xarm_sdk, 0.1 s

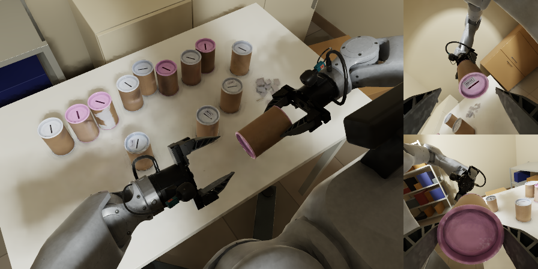R 252 -75 280, 0 97 -25, 94 -8 -32, 70. L 249 69 283, 0 -100 -1, -71 1 -70, 83. Camera 8 273 852, 46 -29 -84, -54 -84 0
right.set_servo_cartesian([252.0, -74.8, 280.2, -127.7, -65.8, 35.2])
right.set_gripper_position(718)
left.set_servo_cartesian([249.0, 69.1, 282.6, -90.4, -45.2, -179.9])
left.set_gripper_position(850)

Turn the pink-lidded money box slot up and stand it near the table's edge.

right.set_servo_cartesian([250.4, -70.4, 278.6, -113.3, -68.5, 22.0])
right.set_gripper_position(599)
